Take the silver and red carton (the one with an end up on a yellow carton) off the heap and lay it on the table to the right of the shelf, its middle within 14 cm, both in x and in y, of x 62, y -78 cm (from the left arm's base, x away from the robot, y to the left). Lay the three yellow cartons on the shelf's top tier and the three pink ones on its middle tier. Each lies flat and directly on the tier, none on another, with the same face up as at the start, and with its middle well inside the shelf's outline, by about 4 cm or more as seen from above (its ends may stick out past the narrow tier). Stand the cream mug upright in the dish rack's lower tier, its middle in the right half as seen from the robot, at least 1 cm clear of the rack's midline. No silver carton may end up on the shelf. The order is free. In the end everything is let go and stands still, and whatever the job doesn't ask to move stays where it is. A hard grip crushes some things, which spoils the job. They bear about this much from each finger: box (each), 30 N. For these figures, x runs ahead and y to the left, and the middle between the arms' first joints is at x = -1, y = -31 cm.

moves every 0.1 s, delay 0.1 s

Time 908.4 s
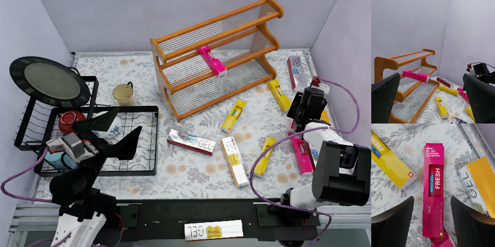C560 R614720386539556573589499453054 L465645336552442563571488430091

hold
hold
hold
R500503500
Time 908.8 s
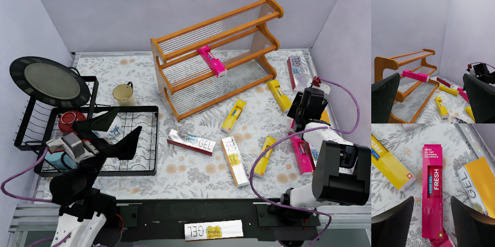C560 R614720386540556573588499453054 L465645336552442563571488430091

R501505501
R501508502
R501509502
R500509502
R500509502
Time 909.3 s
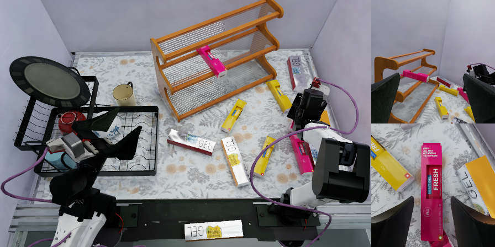C560 R615723386540556573588499452054 L465645336552442563571488430091

R500508502
R500509502
R500509502
R500507502
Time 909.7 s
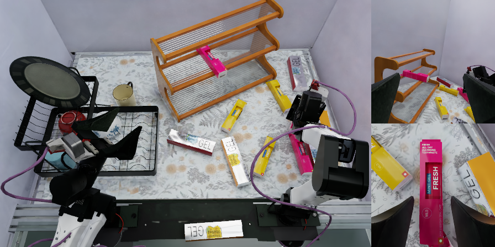C560 R615726386540556572588499452054 L465645336552442563571488430091

R500507502
R499507502
R499508502
R499509502
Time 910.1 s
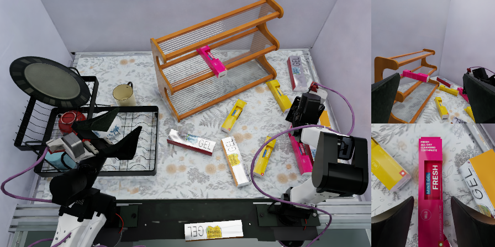C560 R615728386540556572588499452054 L465645336552442563571488430091

R499509502
R499506503
R499506502
R499506503
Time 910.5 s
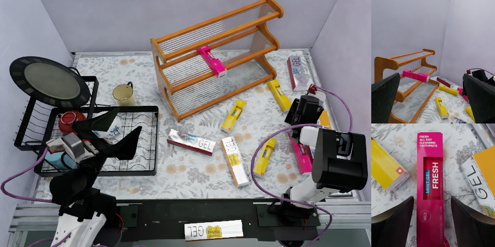C560 R615731386540556572588499452054 L465645336552442563571488430091

R499508502
R499510502
R499507501
R499503502
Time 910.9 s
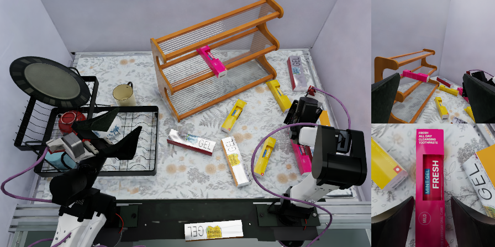C560 R615734386540556572588499452054 L465645336552442563571488430091

R499499502
R499499503
R499499502
R498500501
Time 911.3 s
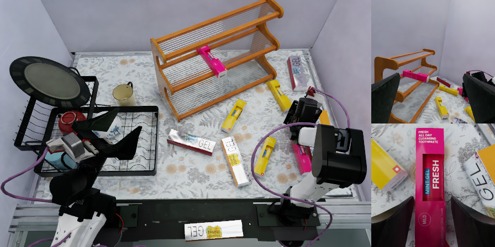C560 R615734386540556573588499452054 L465645336552442563571488430091

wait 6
R499500501499499501494
R499500501500499501494
R499499501500499501487
R499499501499499500487
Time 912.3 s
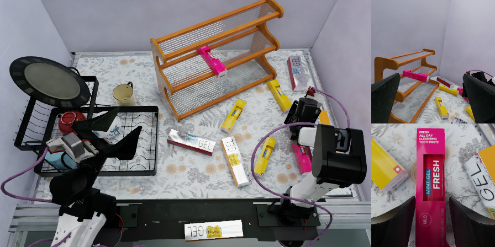C560 R615734386540556573588500453047 L465645336552442563571488430091

R500499500499500500487
R500499500499500500487
R501484504502500500487
R502469507504500499494
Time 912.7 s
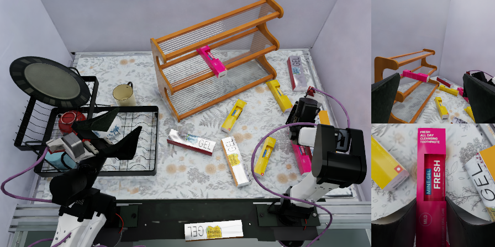C560 R615734386539556573588500453036 L465645336552442563571488430091

R501453507504500499494
R502437507505500499494
R498426513506495498504
R493426515505490498500
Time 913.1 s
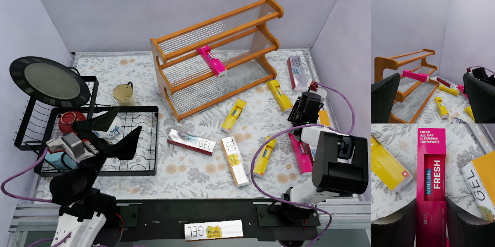C560 R615721388539554574588501453036 L465645336552442563571488430091

R486442517502483498500
R481458516500478498500
R477469517499474498500
R475470518500472498500
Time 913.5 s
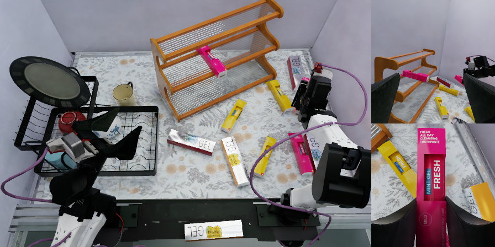C560 R610708393526553581595501469036 L465645336552442563571488430091

R475468521502472498500
R474468524503471498500
R474472523503471498500
R473474522503471498500
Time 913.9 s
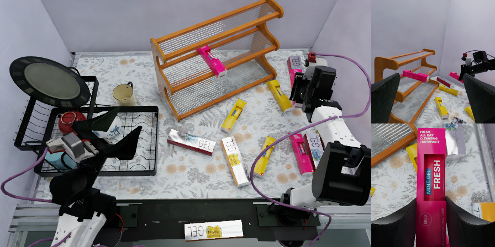C560 R604701398508553584600500491036 L465645336552442563571488430091

R472473521504471499500
R471470521504470499500
R470469520504470499500
R469471517503470500500
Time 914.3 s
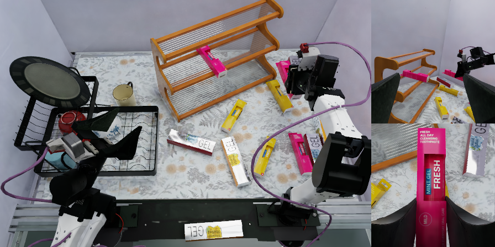C560 R597696405486553584599500516036 L465645336552442563571488430091

R475478511502477500500
R470472511501479501500
R465465514500481501500
R471467512501485501500
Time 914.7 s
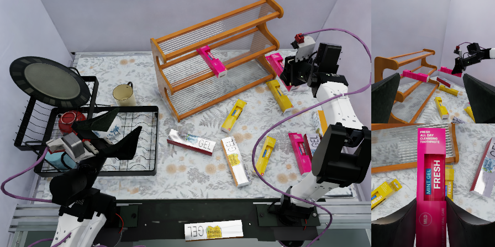C560 R591690410470553579594501535036 L465645336552442563571488430091

R477475507502489501500
R487490497500493501500
R493496495500496501500
R495493499502497501500
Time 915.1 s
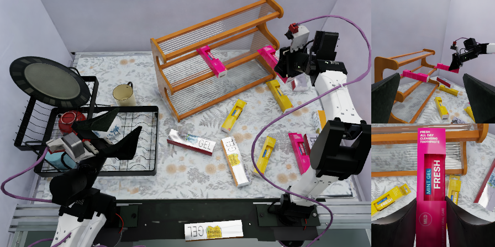C560 R586685412463554575590502543036 L465645336552442563571488430091

R495491501503497501500
R496491501503497501500
R497491501503498500500
R498492501503499500500
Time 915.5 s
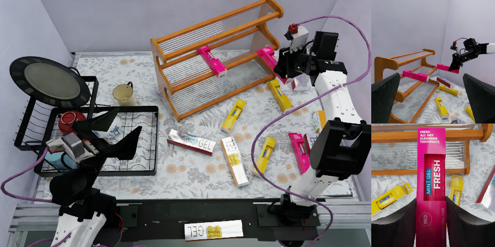C560 R584685412460553575589503545036 L465645336552442563571488430091

R499493502
R500494501
R500494501
R501494501
R500494501
R501494501
R500494501
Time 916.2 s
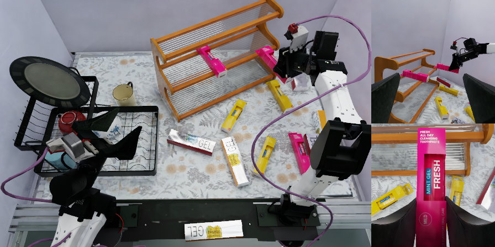C560 R584684412460553575589502546036 L465645336552442563571488430091

R500495501
R500496500
R501497500
R501498500
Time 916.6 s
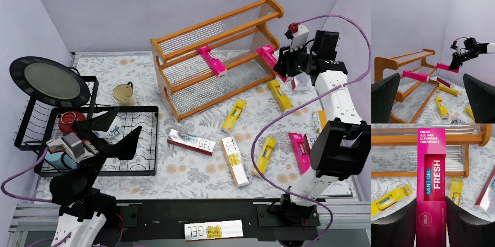C560 R584683412460552576589501546036 L465645336552442563571488430091

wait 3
R500502500
hold
R493503513
R486504526
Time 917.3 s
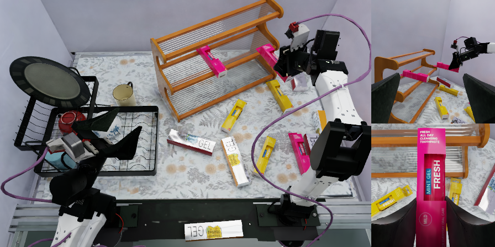C560 R584682412460551576589501546036 L465645336552442563571488430091

R480507538
R482517534496501500500
R483525533493502501500
R484524533493503500500
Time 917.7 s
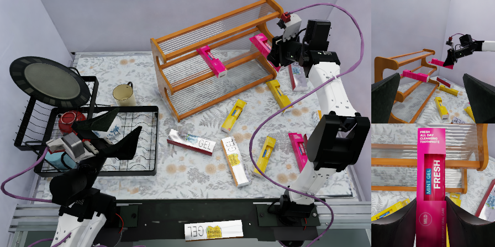C560 R578679421458548577587498548036 L465645336552442563571488430091

R480518538494503500500
R483518530494503500500
R480524528493503501500
R483529525492504501500
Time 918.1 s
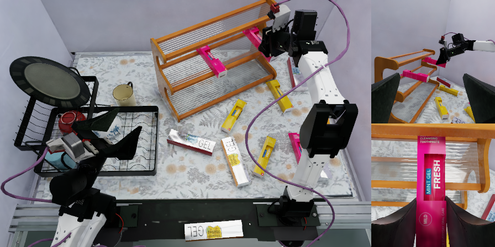C560 R571678433458547578587497549036 L465645336552442563571488430091

R484529527492504501500
R485530524492503500500
R490529515491503500500
R495532509492503500500
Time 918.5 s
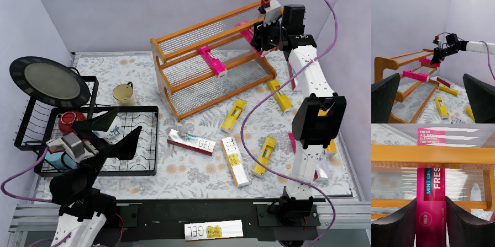C560 R565680442458547578588498548036 L465645336552442563571488430091

R499534505492503500500
R500535505493503500500
R499538506493503500500
R499540506493503500500
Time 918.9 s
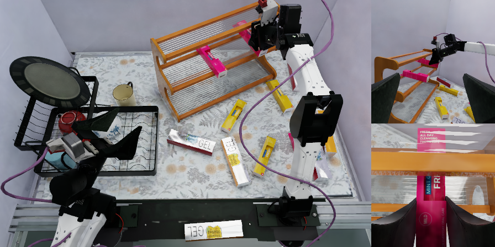C560 R565681442459547578588498548036 L465645336552442563571488430091

R498541506493502499500
R498542506493502499500
R498542506493502499500
R499540505493502500500
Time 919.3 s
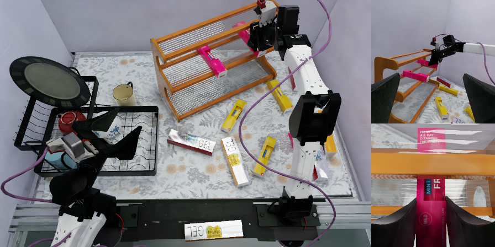C560 R564683444459547578588498547036 L465645336552442563571488430091

R500537503493502500500
R501535502494502500500
R501534502494502500500
R501533502493502500500
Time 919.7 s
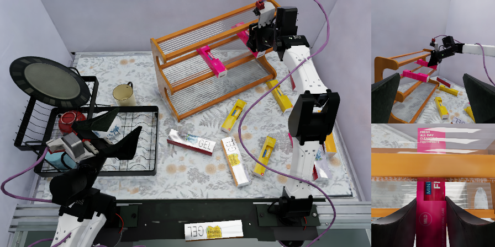C560 R564685444459548578588499547036 L465645336552442563571488430091

R501530501494502500500
R500528501494502499500
R500522500495501499500
R500511500
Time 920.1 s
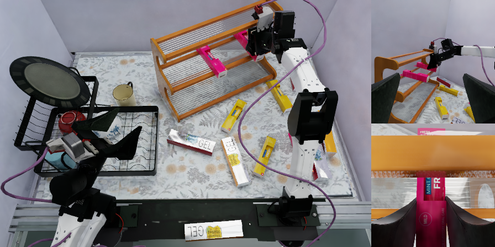C560 R565692444461552576589501546036 L465645336552442563571488430091

hold
R500496499
R500495498
R500495498
R500495498
R500495499
R500495499
R500495499
R500495499
R500496499
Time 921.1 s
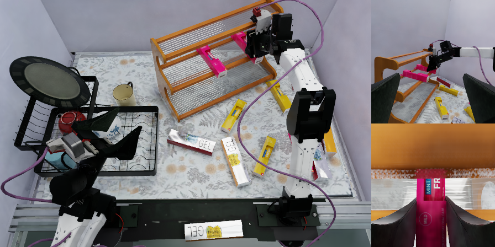C560 R564694444461553575589501546036 L465645336552442563571488430091

R500496499
R500495500
R500495500
R500495500
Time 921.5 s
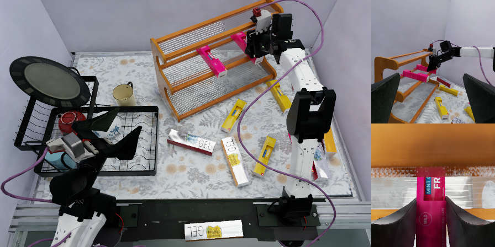C560 R564694444461553575589501546036 L465645336552442563571488430091

R500496501
R500495501
R500495501502500500518
R500495501502500500518
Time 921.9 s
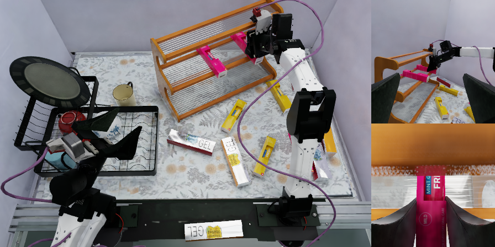C560 R564694444461554575589502546038 L465645336552442563571488430091

R500495501502500500515
R500495500
R506484489
R512474477
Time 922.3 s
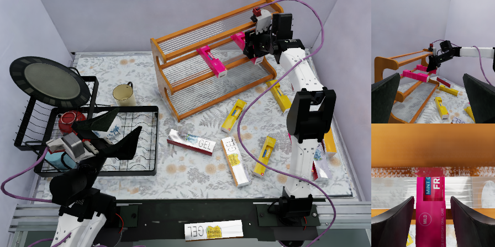C560 R564693444461553575589501546053 L465645336552442563571488430091

R518473464
R522481456498500500500
R526495454495501500500
R526513455491502499500
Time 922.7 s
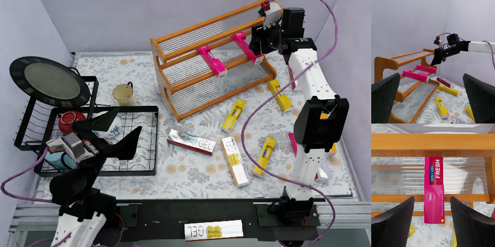C560 R569676434461546580589497545053 L465645336552442563571488430091

R524526455488502499500
R523533453487502499500
R518533464488501499500
R518533464489502499500
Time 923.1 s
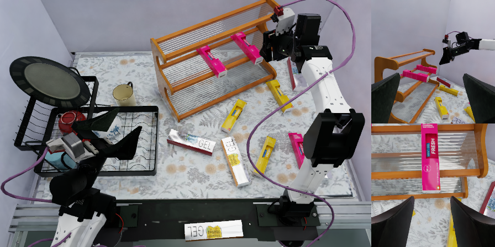C560 R576676422465549580591498542053 L465645336552442563571488430091

R518534463490502499500
R520541456488503499500
R517534466490502500500
R517531467492502500500
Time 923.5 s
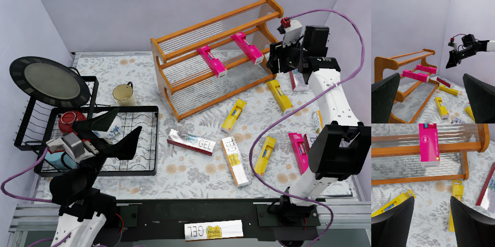C560 R581680411468553579592498538053 L465645336552442563571488430091

R517535465491502500500
R519544458489503500500
R515537468491502500500
R514534468491502500500
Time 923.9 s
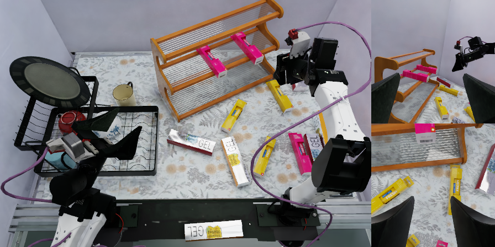C560 R586683402471555578594499535053 L465645336552442563571488430091

R514535466491502500500
R517542458490503500500
R514538465490503500500
R513536465491502501500
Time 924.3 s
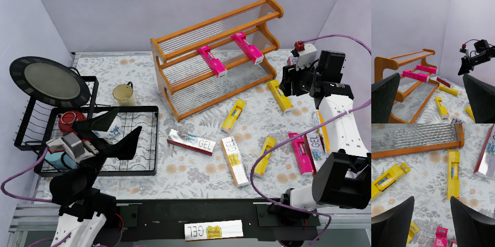C560 R591688391476557579595498531053 L465645336552442563571488430091

R512538465490502501500
R516546457488503501500
R512541464489503502500
R510540463489502502500
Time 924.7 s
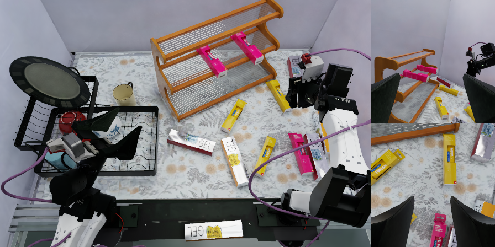C560 R595691383480558579596496527053 L465645336552442563571488430091

R509542461488502503500
R511548454487503503500
R507543461487502503500
R505543460488502504500
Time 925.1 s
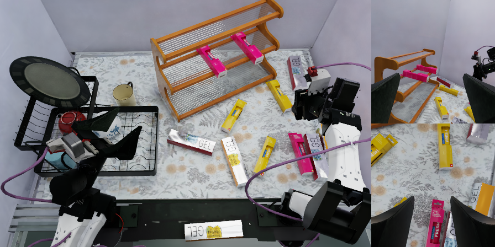C560 R601696372486560579598495521053 L465645336552442563571488430091

R504543459488502504500
R508550452487504505500
R504544460487502505500
R502543461487502506500
